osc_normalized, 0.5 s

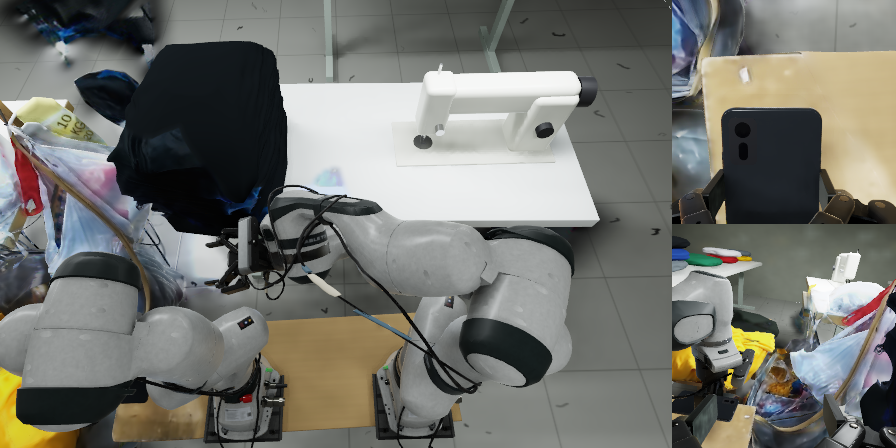R 210 274 858, -3 96 -27, 99 7 14, 89. L 46 527 560, 0 -1 -100, 1 -100 1, 77. Camera -149 -38 1696, 48 1 -88, -2 -100 -2

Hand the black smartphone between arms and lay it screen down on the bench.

[-0.002, 0.000, -0.001, 0.000, 0.000, 0.000, -1.00, -0.003, 0.006, -0.176, -0.009, -0.007, -0.003, 0.18]
